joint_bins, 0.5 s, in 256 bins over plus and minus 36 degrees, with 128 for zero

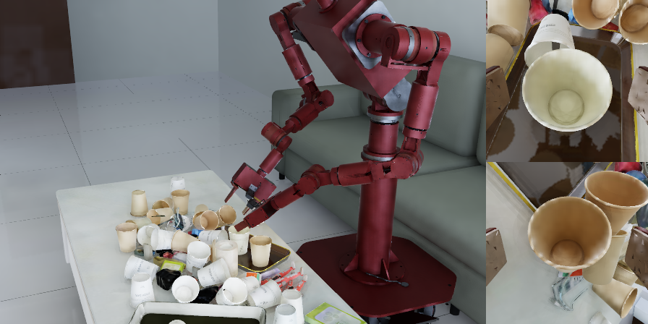R joints -72 110 69 -83 -57 39 -38, 333 -105 101, 63 -7 -77, 76 -15 63, 74. L joints 43 92 -41 -66 -10 22 5, 364 67 116, 49 -60 -64, -76 -65 2, 73. Camera 964 1673 955, -33 -88 -34, -94 35 0

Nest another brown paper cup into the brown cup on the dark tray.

128 128 128 128 128 128 128 252 133 127 113 115 129 128 107 255
